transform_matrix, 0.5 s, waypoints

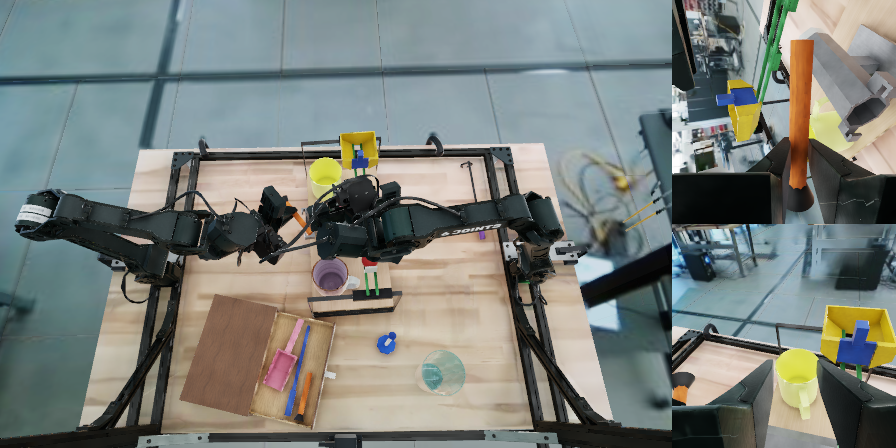R 102 2 300, 87 34 -37, 33 -94 -8, 27. L 75 114 240, 56 -71 -42, -25 34 -91, 11. Camera -304 5 1036, 40 1 -92, -1 -100 -2
right matrix: 0.372 0.330 0.868 0.102 0.052 -0.941 0.335 0.002 0.927 -0.079 -0.367 0.300; gripper: 0.027
left matrix: -0.789 -0.250 0.561 0.075 -0.614 0.339 -0.713 0.114 -0.012 -0.907 -0.421 0.240; gripper: 0.011

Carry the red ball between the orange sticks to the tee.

right matrix: 0.424 0.605 0.673 0.002 0.138 -0.778 0.613 0.030 0.895 -0.167 -0.414 0.288; gripper: 0.028
left matrix: -0.789 -0.250 0.561 0.075 -0.614 0.340 -0.712 0.114 -0.012 -0.907 -0.422 0.240; gripper: 0.000
